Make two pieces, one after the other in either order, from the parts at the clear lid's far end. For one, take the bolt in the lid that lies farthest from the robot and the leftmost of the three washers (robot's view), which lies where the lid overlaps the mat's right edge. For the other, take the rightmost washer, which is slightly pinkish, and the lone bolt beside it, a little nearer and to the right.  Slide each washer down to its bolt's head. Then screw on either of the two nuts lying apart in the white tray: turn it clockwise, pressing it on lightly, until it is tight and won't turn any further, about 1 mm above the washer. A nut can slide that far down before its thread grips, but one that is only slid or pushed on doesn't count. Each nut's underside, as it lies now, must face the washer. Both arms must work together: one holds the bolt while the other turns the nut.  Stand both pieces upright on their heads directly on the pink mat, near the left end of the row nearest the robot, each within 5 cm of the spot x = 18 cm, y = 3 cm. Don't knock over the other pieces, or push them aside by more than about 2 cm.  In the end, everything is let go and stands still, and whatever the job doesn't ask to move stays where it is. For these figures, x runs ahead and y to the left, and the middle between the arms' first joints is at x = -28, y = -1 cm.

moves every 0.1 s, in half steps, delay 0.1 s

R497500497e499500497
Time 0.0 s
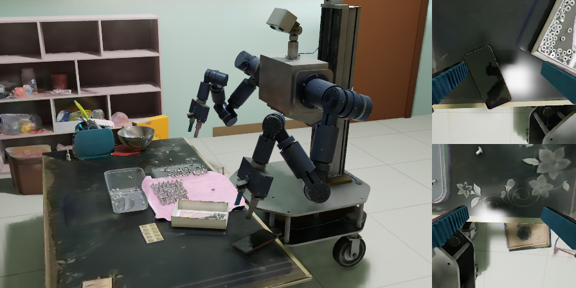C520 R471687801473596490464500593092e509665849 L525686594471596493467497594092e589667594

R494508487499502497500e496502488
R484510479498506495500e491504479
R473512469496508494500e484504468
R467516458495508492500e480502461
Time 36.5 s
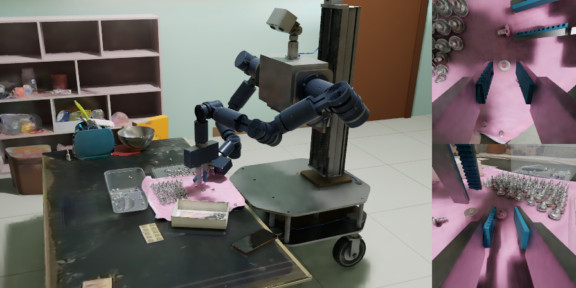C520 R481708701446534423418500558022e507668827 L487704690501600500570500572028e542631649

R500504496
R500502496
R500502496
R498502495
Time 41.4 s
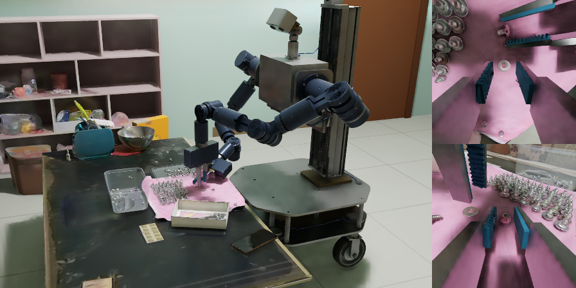C520 R480709697445533423417488554022e506668823 L487704690501600500570500572028e542631649

hold
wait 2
R499504502
R498506499
R500504500
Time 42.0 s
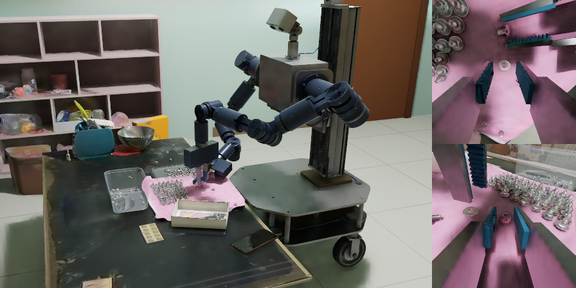C520 R481708697445532423417488554022e506668823 L487704690501600500570500572028e542631649

R500500500500500500500
R500500500500500500500
R502516505
R504494501
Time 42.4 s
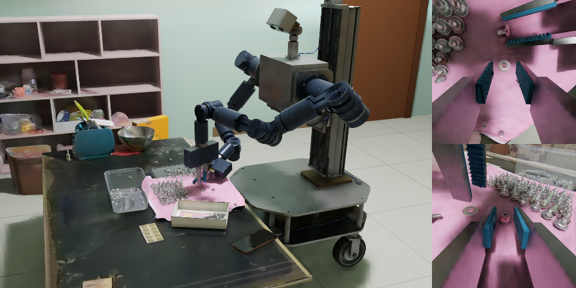C520 R481708697445532423417488554022e506668823 L487704690501600500570500572028e542631649

R507504503
R502494501
R499496502
hold
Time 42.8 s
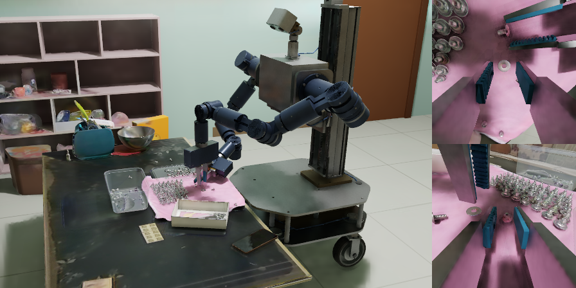C520 R481708698446534423417488554022e506668823 L487704690501600500570500572028e542631649

hold
hold
R496500499497502497500
R496502499496502494500
R496502499496502494500
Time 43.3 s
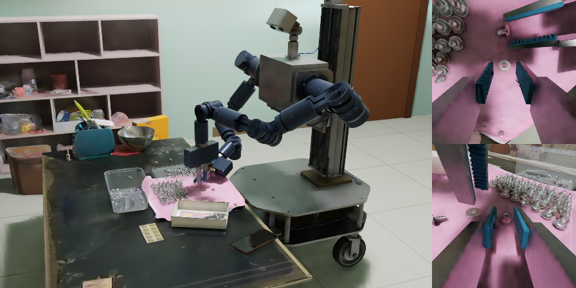C520 R481708698446533423417490555022e506668823 L487704690501600500570500572028e542631649

R496504499494502493500
R499504497496502494500
R497502497495502496500
R496502499494504493500
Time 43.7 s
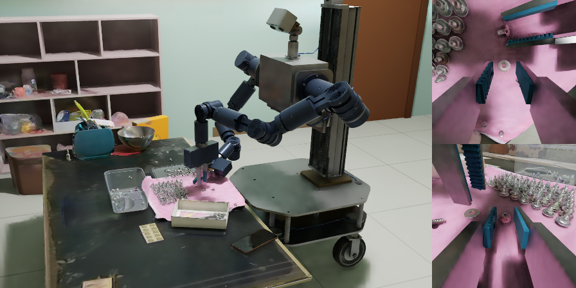C520 R480709698446533423417496556022e506668824 L487704690501600500570500572028e542631649

R498502499496504494500
hold
hold
hold
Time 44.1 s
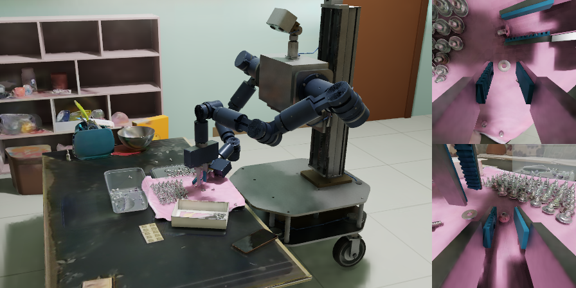C520 R480709698445533423418499558022e507668824 L487704690501600500570500572028e542631649

hold
R500500500500500500486 L503506499
R500500500500500500486 L503512497
L504514495
L504512495
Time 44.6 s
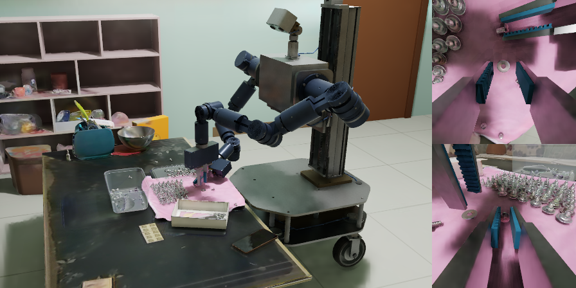C520 R480709698445533423418499558012e507668824 L488706690501600500570500571028e543632649

L503512497e511518506
R500500500500500500505 L503510497e510518508
L504508500
L503508499
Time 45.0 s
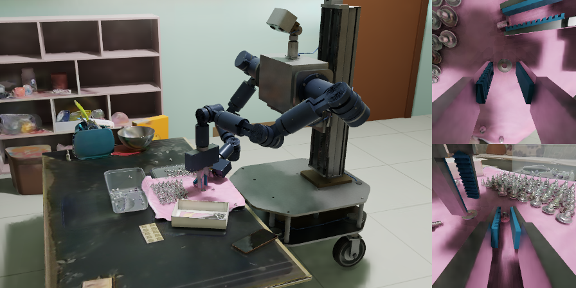C520 R480709698445533423418499558012e507668824 L488708689500600500570500572028e544635649

L501508498
L501506498
L501506498
L503506499
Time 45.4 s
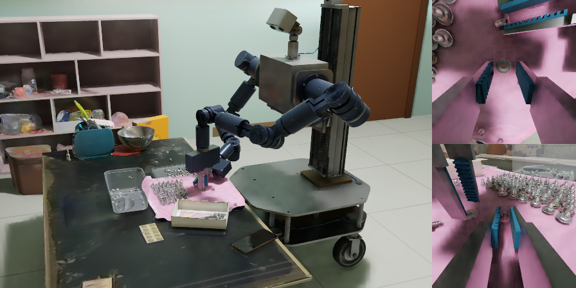C520 R480709698445533423418499558012e507668824 L489709689500600500570500572028e544636649

L502506501
L500506500
L500504500
L501504498e505508508
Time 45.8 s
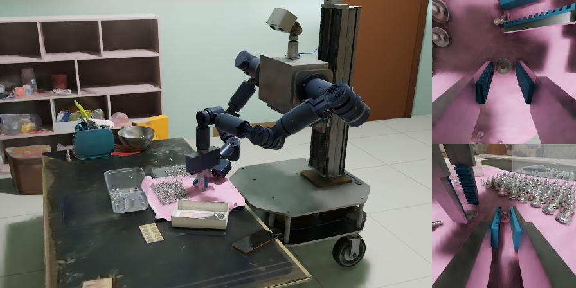C520 R480709698445533423418499558012e507668824 L489710689500600500570500572028e545637649

L501504498e507508509
L501504503
L500504500
L500506500
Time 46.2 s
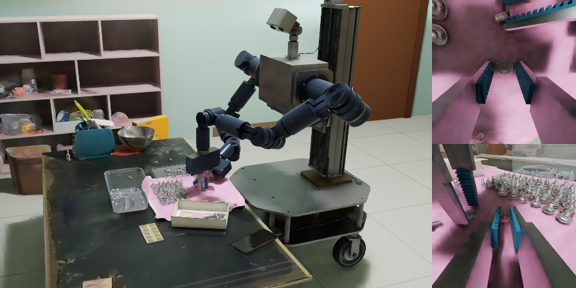C520 R480709698445533423418499558012e507668824 L489711688500600500570500572028e545638649

L500504500
L500504500
L500504500
hold
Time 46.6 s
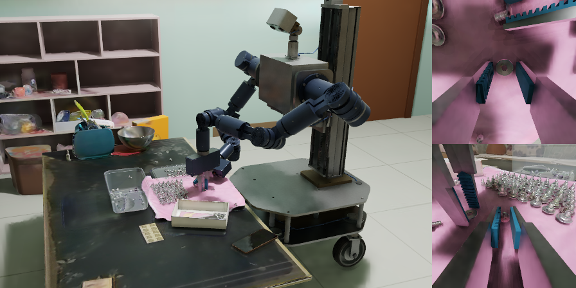C520 R480709698445533423418499558012e507668824 L489712688500600500570500572028e546638650

hold
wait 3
R500500500500500500490 L500502500500500500483
L500502500500500500483
L502502501500500500492
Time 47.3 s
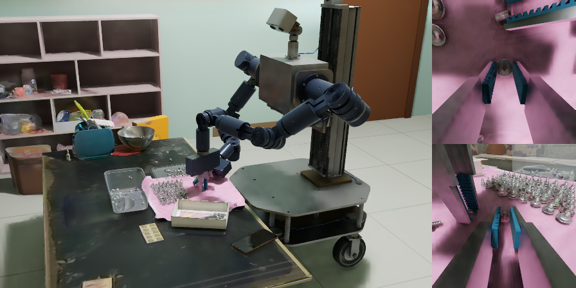C520 R480709698445533423418499558012e507668824 L489712688500600500570500572021e546638650

L500498500500500500492
L500500500500500500492
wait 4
R500490500498498499490 L503488497501498498490
R500480500 L505478493503496499490
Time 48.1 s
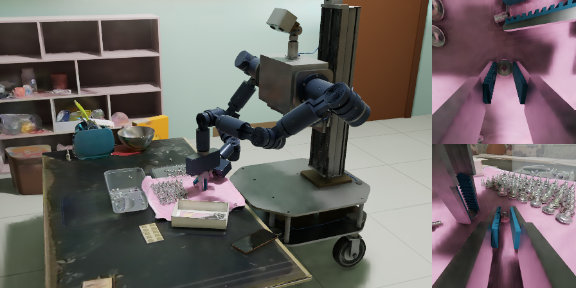C520 R480708697446533422418500557012e506668824 L489712689501600500570499572020e546639649

R503476499497496501490 L505476491504496500490
R503478499 L505476491505496498490
R501478498497498501490 L505476491505494498490
R501478498 L505474491504494500490
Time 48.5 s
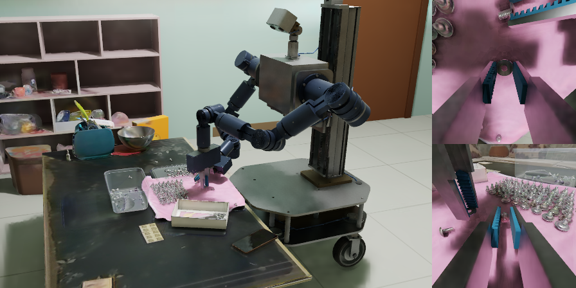C520 R481704697447531421417501556012e506667825 L490707687502600503568496574020e546640646

R500486500498498499490 L505484493
R504486500494494500490 L507486494505494498490
R508478496490490503490 L510480491513486494490
R508476496490488503490 L510478491515484495490e499508461
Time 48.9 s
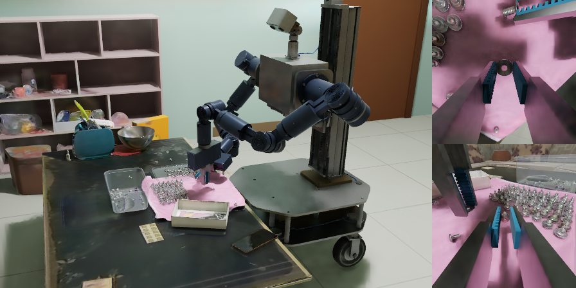C520 R482700697450528418415503553012e504667827 L491702686502600508564492577020e546641643

R505482498491490501490 L507484492510488497490e498502465
R505482498490490503490 L509482493510490495490
R508478496490490503490 L512478492515486495490
R508478496490488503490 L511478489515484495490
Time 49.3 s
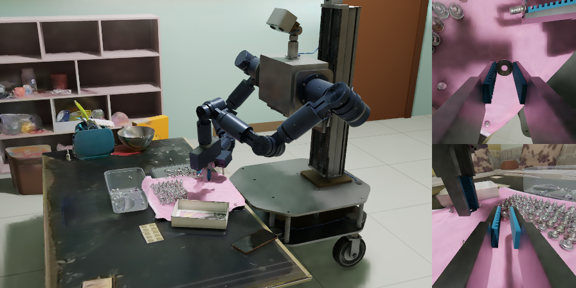C520 R484696696457521412411506545012e503665831 L494698684505598518555483582020e546643637

R505484498492492504490 L509486493510490495490
R504486500492492504490 L508484495510490497490e503504469
R510480497489488500490 L510480491512484496490e506508462
R508478496489488502490 L511478489515484495490
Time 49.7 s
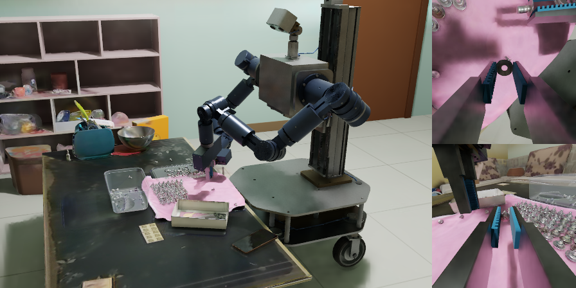C520 R486691695464513407407509537012e500663833 L496693682505596529544472585020e548645631

R505484498492492504490 L508484495512490496490
R505486498492492504490 L508484495510490495490
R508480496489488502490 L510478491513484494490
R508476496490488505490 L510478491515484495490
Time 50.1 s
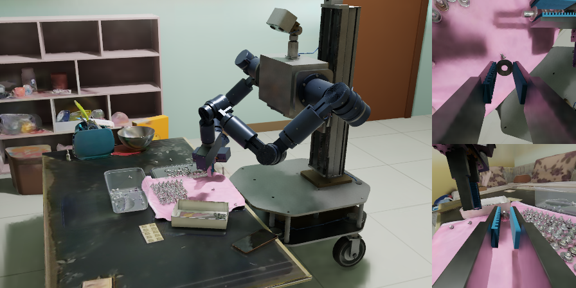C520 R487687695470506405405511530012e497660833 L497689681505593537536464586020e550647628

R505484498494492504490 L508486495510490497490
R507484498492490504490 L508484495510488497490
R510478497489488502490 L508478495515484495490e514514480
R508476496488488504490 L509476493517484496490e514514480
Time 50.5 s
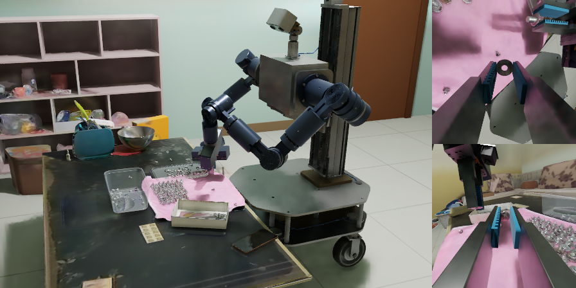C520 R489683694478499402403511522012e493657832 L499685680504589546526455585020e553651625

R505486498492492504490 L507484494510490497490
R506484496492492504490 L505486498510490495490
R508478495489488502490 L507478498515484495490
R510476497488486504490 L508474496515484495490
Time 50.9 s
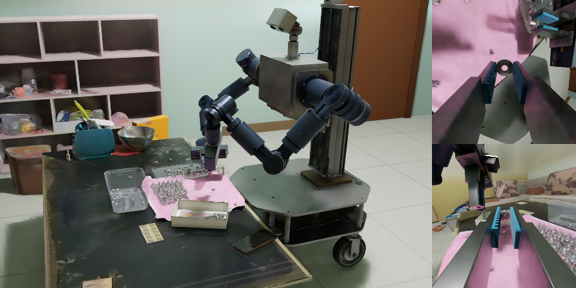C520 R490680694485492401402511514012e489653830 L501680679501583555515445582020e555653623

R507484498493492502490 L505486498510492497490
R505484498493494502490 L503484497510490497490
R510480497489488502490 L504476500515484495490
R510476495486486503490 L506474500517482494490
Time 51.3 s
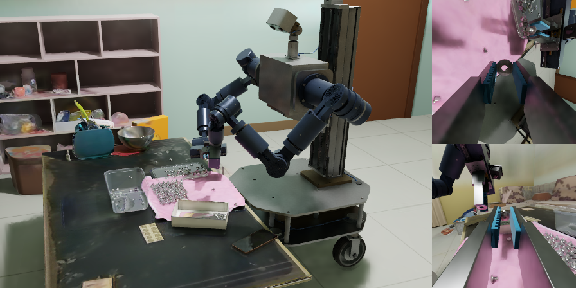C520 R491676694493484402401510506012e487651827 L502676678498578563506438578020e558656623

R506484496492492504490 L504486500510490497490
R507486498493492502490 L502486501508492496490
R510478497489488502490 L503474503515484495490
R510474495488488504490 L504472501517482496490
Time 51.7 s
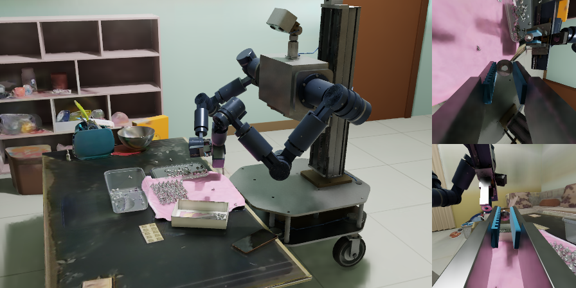C520 R493672693501477403400509497012e485649823 L502671678494572569495431572020e560659623

R507486498493494502490 L502486501510492497490
R507486498493492502490 L501486503510492497490
R510480497489488502490 L502476505515484495490
R510476495487488501490 L502472505515482493490
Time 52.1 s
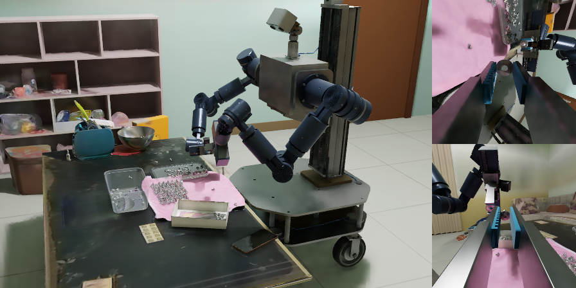C520 R495668692508470405401507489012e484648819 L503667679489565575486424564020e563661625

R508486496493492502490 L501484503508490496490
R507486498493492502490 L500484504510492497490
R509480499489488502490e507506481 L499476508515486495490
R511476498489488502490e508508478 L499474508515484495490
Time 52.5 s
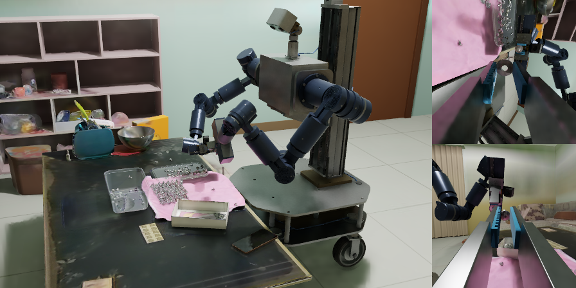C520 R496664692516463408402505481012e484647814 L503662680484559579478420555020e565663628

R508484496491492501490 L500484504510490497490
R508486496491492501490 L500484506510490497490
R510480497490490503490 L497476509514484497490
R510478497489488502490 L497474509515484495490e517512506
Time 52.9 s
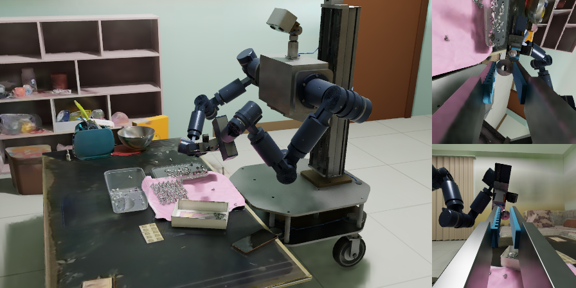C520 R498660691523456413404502474012e485648810 L503658681477552582470416545020e567665631

R507486498491490501490 L500482506510490495490e511508493
R504494500 L501494503
hold
hold
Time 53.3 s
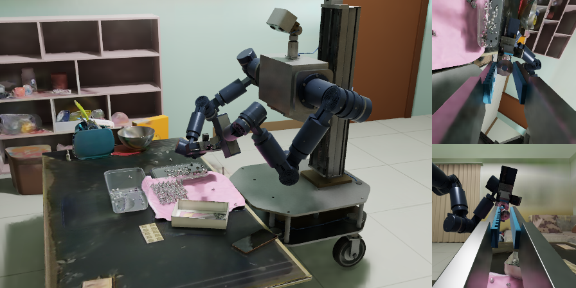C520 R499658691528453416405500469012e486648805 L503655683473547584466414538020e570667632

hold
L497500503
L496502505
L496502505
L496502505
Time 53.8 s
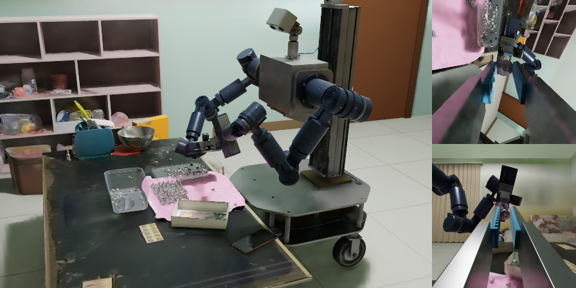C520 R499658691528453416405500469012e486648805 L502655683473547584466414537020e570667632

L496502505e502502488
L496502505e504502484
L497502503
L499502504
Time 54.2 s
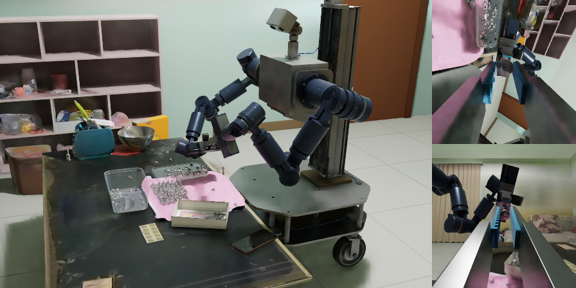C520 R499658691528453416405500469012e486648805 L501655684472547584466414537020e570667630

L499502504
hold
L497500501
L499502504
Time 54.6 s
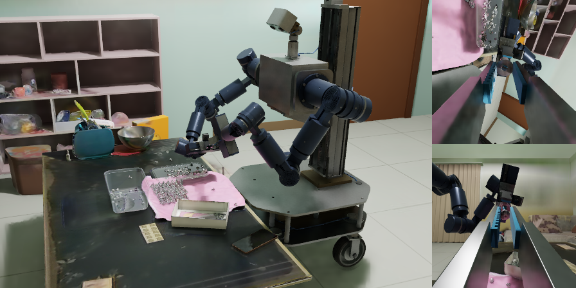C520 R499658691528453416405500469012e486648805 L501655685473547584466414537020e570667630

L499502504
L499502504e503502491
L499502504e504502489
L499504504
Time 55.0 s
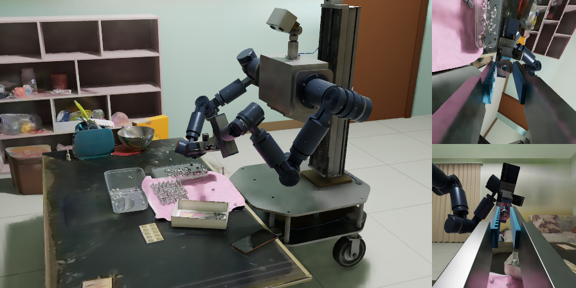C520 R499658691528453416405500469012e486648805 L501656686472547584466414537020e570667630

L499502504
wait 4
L499502502
L501504503
L499502502
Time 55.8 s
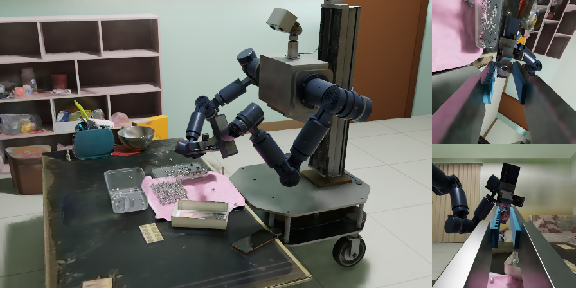C520 R499658691528453416405500469012e486648805 L501656686473547584466414537020e570667630

L499502504
L498502506
L499504504
L499504504
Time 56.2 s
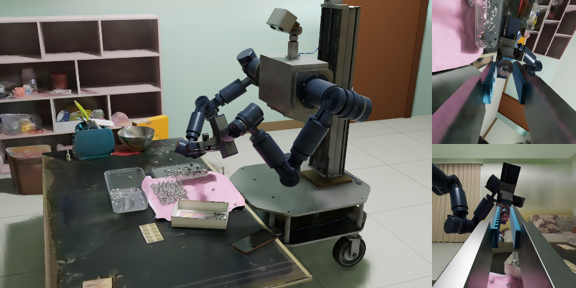C520 R499658691528453416405500469012e486648805 L500657687473547584466414537020e570668630

L499502504
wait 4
L501500503
L500502504
L499502504
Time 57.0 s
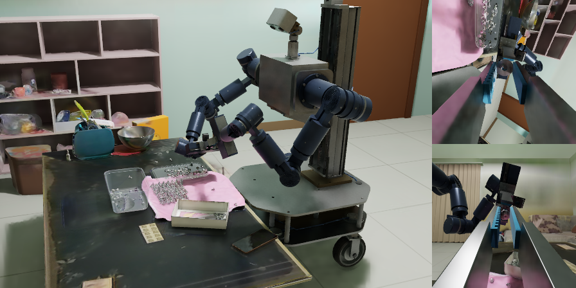C520 R499658691528453416405500469012e486648805 L500657688473547584466414537020e570668631

L499502504
L499502504
hold
L500502504
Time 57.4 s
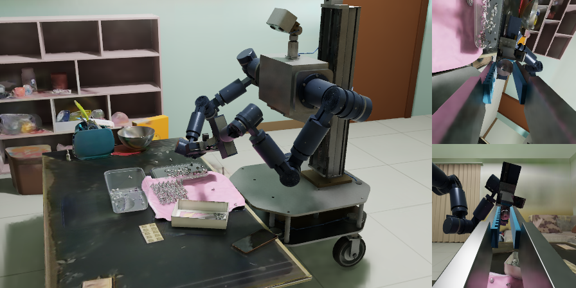C520 R499658691528453416405500469012e486648805 L500658688473547584466414537020e571668631

L500502504
L499500504e502502490
Le502500488
hold
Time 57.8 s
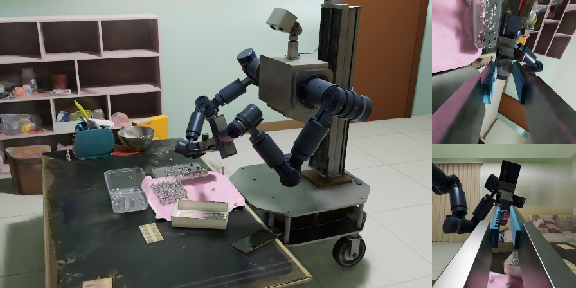C520 R499658691528453416405500469012e486648805 L500658689473547584466414537020e571668631

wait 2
L499502502
L499504504
L499502504
L499502504
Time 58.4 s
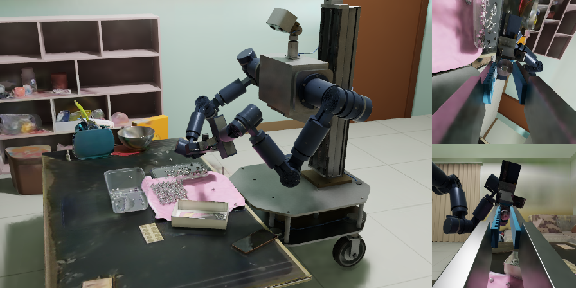C520 R499658691528453416405500469012e486648805 L500658690473547584466414537020e571668630

L499502504
L499502504
hold
hold
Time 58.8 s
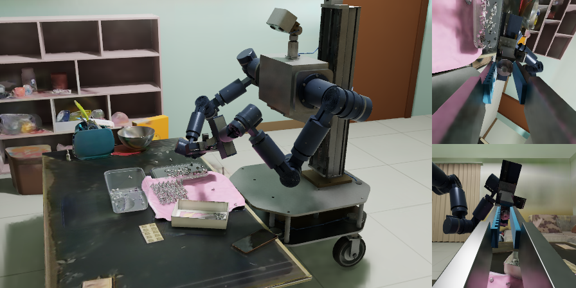C520 R499658691528453416405500469012e486648805 L499659690473547584466414537020e571668630

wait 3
L500502500500500500514
L500500500500500500507
hold
hold
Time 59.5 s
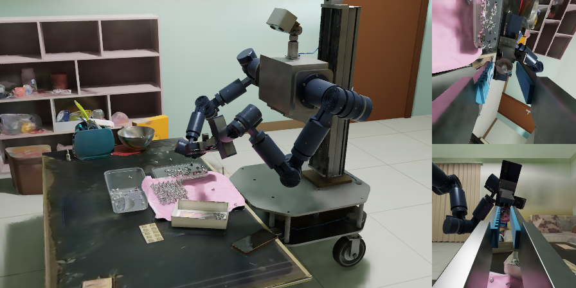C520 R499658691528453416405500469012e486648805 L499659690473547584466414537028e571668630

hold
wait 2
L503494491
L505488481
L506484479
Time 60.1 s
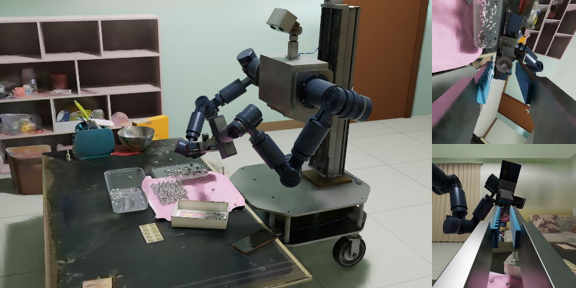C520 R499658691528453416405500469012e486648805 L500658689473547584466414537028e571668630

L506486483
L503482491
L500476494
L500474494
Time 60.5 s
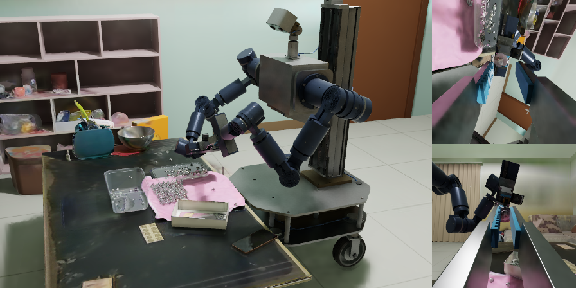C520 R499658691528453416405500469012e486648805 L501654686473547584465414537028e569667628

L502476494
L501488496
hold
hold
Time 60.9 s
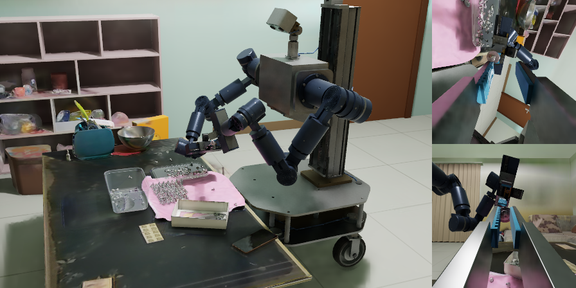C520 R499658691528453416405500469012e486648805 L501651685473547584466414537028e567665627

hold
L496504499497500501500e499500502
L485514490494498504500e497498503
L472528479487498506500e494496504
L461542468480498508500e489492507
